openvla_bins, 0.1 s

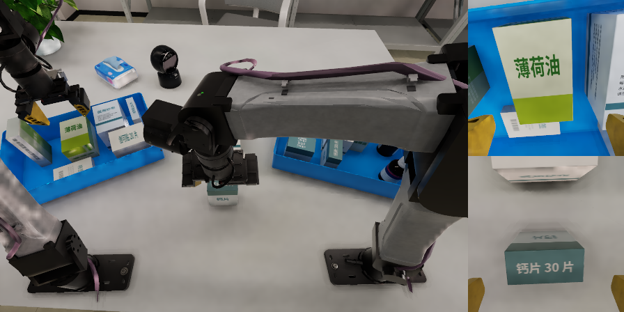R -26 48 487, 3 38 92, 100 -4 -1, 93. L -435 -102 580, 0 59 81, 93 -29 21, 83. Camera 540, 1 -58 -82

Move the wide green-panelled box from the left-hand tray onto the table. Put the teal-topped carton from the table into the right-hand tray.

128 128 128 128 128 128 255 128 129 129 127 127 126 227
